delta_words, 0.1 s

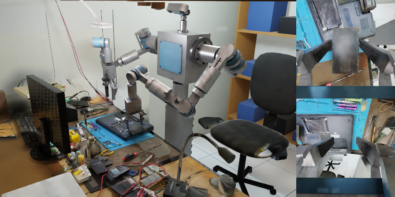R -247 599 1667, 0 100 1, -66 0 75, 65. L -80 696 1436, 1 93 36, 91 -16 39, 79. Camera 773, 0 34 94, 100 0 0

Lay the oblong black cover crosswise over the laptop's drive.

R down 1 near 2 tipaway 0 open 1 L left 66 down 20 away 55 ccw 11 tipleft 5 close 7
